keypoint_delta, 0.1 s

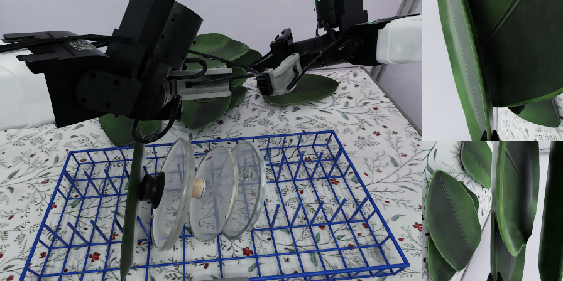R 77 304 498, -85 41 34, -34 -91 24, 2. L -89 260 391, -3 50 87, 2 87 -50, 4. Camera 486, -3 73 69, 100 3 0

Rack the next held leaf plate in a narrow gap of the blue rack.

R500500500498496501502504499 L499496498502495504502502499
